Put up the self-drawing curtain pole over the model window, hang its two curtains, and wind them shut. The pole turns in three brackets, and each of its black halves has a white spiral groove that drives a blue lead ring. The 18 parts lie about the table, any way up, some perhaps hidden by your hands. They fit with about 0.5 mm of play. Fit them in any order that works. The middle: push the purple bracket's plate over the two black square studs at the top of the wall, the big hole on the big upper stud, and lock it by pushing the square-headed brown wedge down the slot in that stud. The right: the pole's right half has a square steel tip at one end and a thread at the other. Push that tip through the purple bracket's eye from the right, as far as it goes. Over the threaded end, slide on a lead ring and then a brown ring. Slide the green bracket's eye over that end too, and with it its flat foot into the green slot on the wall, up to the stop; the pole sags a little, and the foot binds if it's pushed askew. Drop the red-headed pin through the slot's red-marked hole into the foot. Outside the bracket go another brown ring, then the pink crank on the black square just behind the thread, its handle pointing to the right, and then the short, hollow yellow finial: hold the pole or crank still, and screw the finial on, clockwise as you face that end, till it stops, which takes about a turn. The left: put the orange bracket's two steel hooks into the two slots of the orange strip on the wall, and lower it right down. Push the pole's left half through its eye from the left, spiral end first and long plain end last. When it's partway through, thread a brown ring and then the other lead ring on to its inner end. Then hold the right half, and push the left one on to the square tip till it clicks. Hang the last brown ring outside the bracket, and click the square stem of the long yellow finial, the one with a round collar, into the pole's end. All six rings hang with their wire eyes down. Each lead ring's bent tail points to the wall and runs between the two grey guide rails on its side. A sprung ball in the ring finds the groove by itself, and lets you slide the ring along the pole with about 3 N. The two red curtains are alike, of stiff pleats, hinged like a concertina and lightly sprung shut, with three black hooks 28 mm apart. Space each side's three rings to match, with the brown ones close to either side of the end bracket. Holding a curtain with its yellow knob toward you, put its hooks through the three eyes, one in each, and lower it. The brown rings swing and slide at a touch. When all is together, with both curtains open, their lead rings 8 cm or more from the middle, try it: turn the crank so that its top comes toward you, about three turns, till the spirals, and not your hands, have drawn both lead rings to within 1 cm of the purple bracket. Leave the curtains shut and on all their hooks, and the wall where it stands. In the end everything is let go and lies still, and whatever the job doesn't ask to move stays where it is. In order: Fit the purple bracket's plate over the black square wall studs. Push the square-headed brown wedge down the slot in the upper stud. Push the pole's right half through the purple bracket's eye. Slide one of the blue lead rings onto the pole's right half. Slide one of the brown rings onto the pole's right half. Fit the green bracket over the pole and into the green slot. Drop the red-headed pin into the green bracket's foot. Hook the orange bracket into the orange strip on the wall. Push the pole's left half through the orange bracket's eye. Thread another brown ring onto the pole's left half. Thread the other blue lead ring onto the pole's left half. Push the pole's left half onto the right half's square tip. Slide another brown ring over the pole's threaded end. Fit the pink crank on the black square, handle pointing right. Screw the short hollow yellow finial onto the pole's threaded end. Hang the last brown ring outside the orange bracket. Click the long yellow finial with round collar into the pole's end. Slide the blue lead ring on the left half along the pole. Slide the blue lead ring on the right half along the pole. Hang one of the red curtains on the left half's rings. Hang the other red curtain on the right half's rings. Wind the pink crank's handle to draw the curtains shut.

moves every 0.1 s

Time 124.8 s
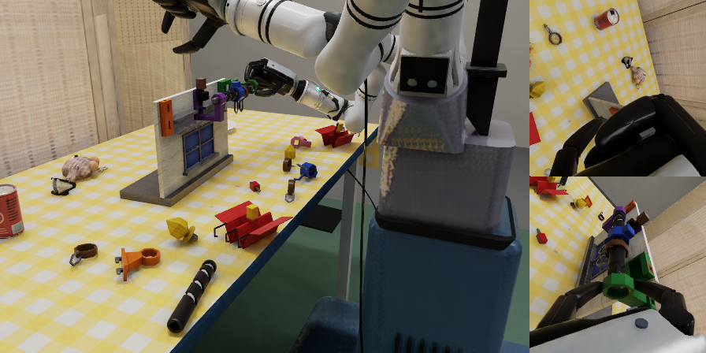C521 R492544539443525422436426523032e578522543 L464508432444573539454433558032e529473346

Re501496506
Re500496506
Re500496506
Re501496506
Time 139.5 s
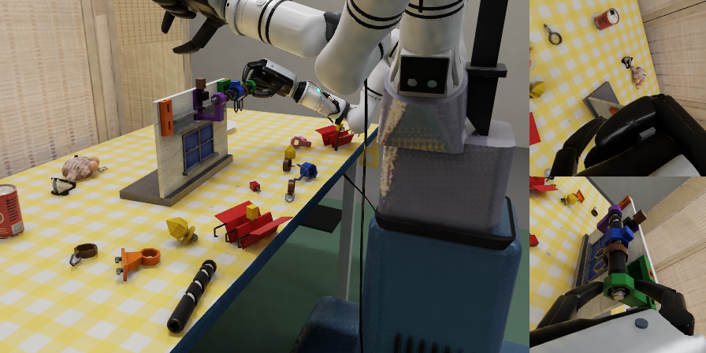C521 R491544536437525426438427528032e585520548 L464508432444573539454433558032e529473346

R500498500500497500490
R500498499500496499490
R500498499501496501490
R500498500501496503490
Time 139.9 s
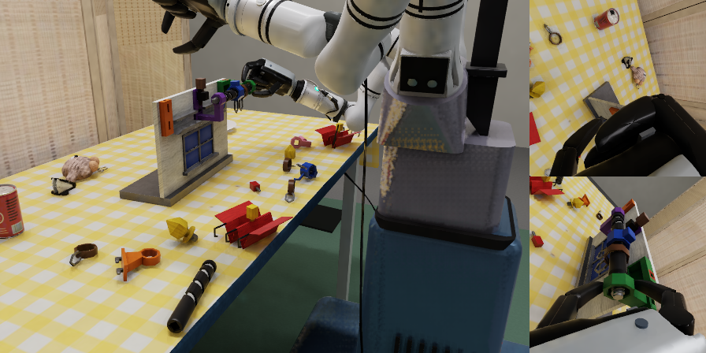C521 R491544536441526423436427524032e583520547 L464508432444573539454433558032e529473346

R500498499501498503490
R500498497500499501490
R499498497
R499498496499498500490
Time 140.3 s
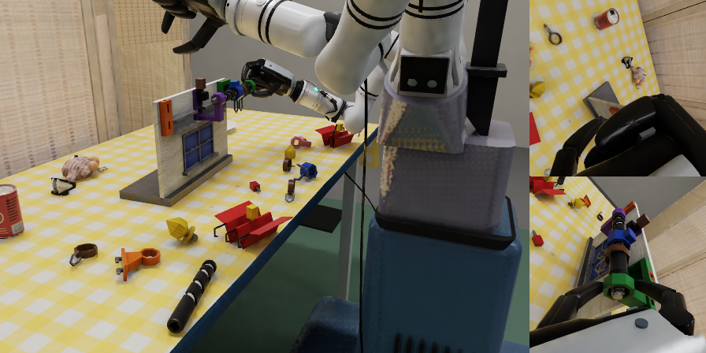C521 R491544536442525423437426523032e581521545 L464508432444573539454433558032e529473346

R500498497
R500498497
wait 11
R501499499
R500499498
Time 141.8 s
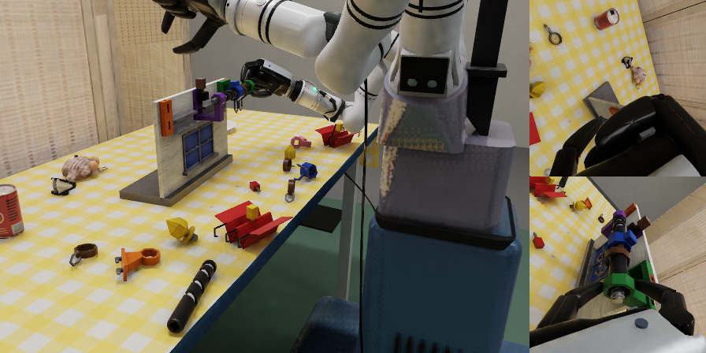C521 R490544535443525422436427523032e581521546 L464508432444573539454433558032e529473346

R500499497
R499499496
R500499497
R500499497
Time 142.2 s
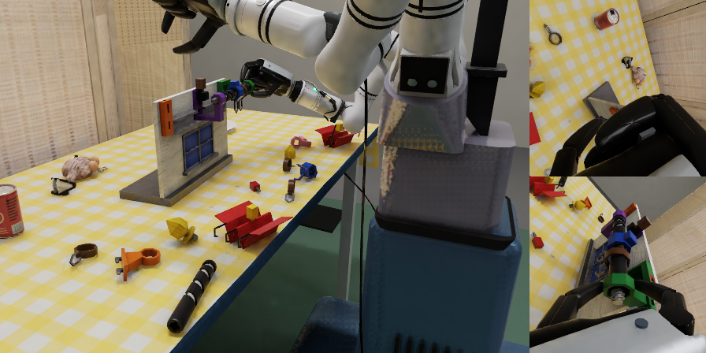C521 R490544534443525422436426523032e581521546 L464508432444573539454433558032e529473346

R500499498
R500499498
R500499498
R500499498
R500499498
R500499498
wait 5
R500499499500499500514
R500499499500499500506
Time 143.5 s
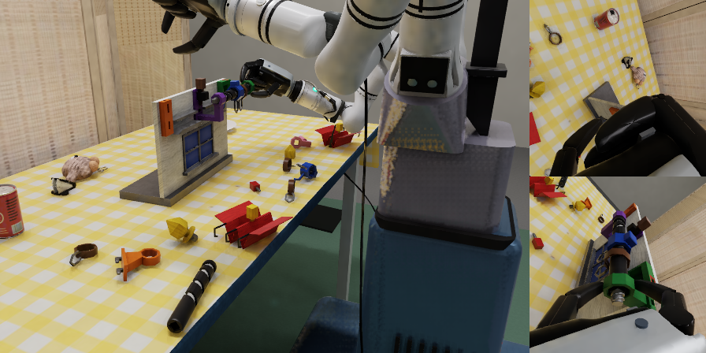C521 R490544534443525422436426523032e581521546 L464508432444573539454433558032e529473346

hold
hold
hold
hold
R501499501500500501515
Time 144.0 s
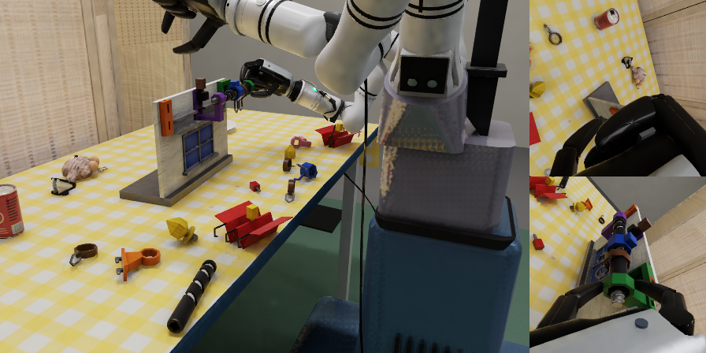C521 R490543533444525421436426522034e581521546 L464508432444573539454433558032e529473346

R502499502500500501515
R499502504500501499507
R498504506
R501503511501502498500
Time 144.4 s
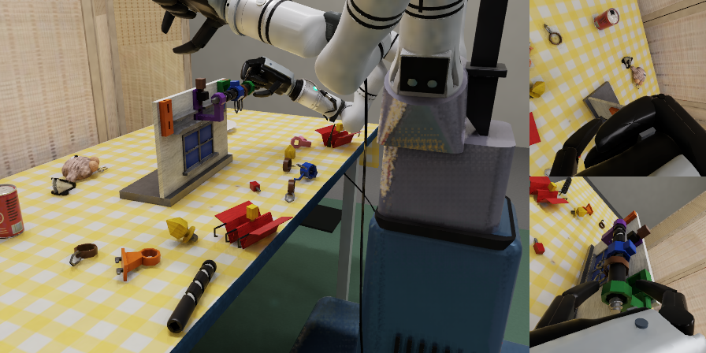C521 R491542533445524420437425521041e580521545 L464508432444573539454433558032e529473346

R504501515501503498500
R506501518501503499500
R505502517
R504502514
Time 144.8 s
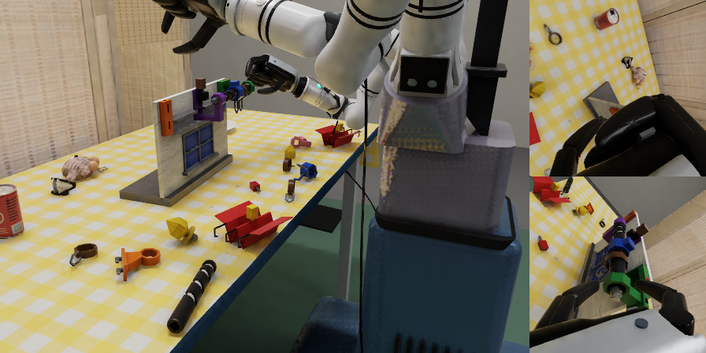C521 R494541537445524420437425521041e582520547 L464508432444573539454433558032e529473346

R503502513
R503502513
R503502512
R503502513500502498500
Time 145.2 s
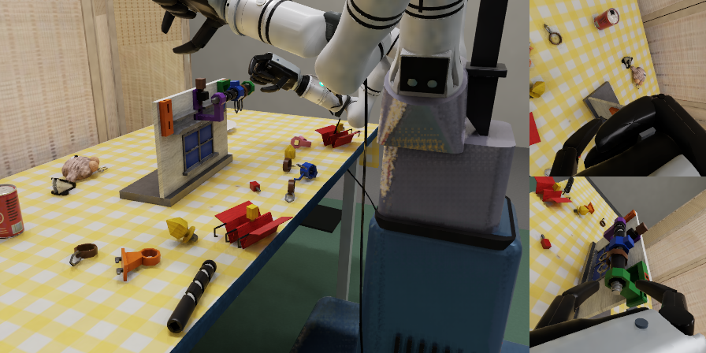C521 R496540539445524420437425521041e583519548 L464508432444573539454433558032e529473346

R502502512
R500503509501503499500
R499503507501503499500
R499503507
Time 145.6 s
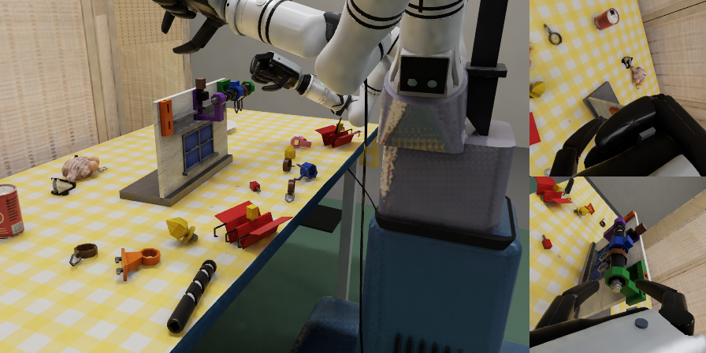C521 R496540540445524420437425521041e584519549 L464508432444573539454433558032e529473346

R498504507
R498504507
R498504506
R498504506
R498504506
R498504506
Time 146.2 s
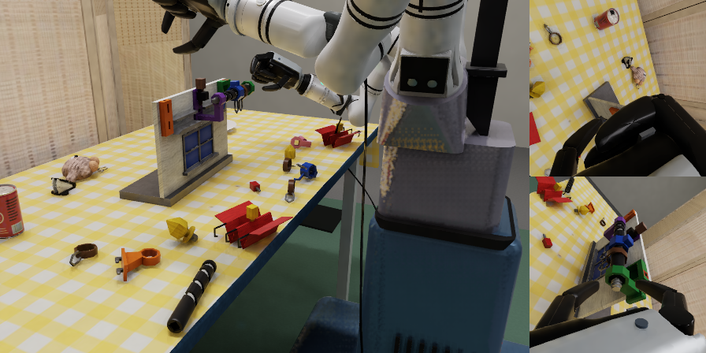C521 R497540541445525420437425521041e584519549 L464508432444573539454433558032e529473346

R498503506
R499502505
R499503505
R499503505
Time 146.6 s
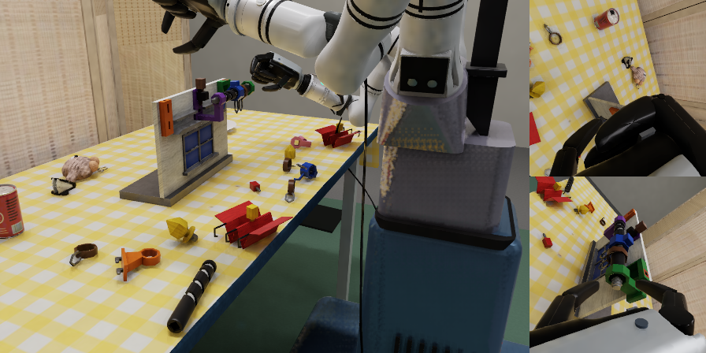C521 R497540541444524421437425521041e584519549 L464508432444573539454433558032e529473346

R498502504
R498502505
R499503506
R499503505
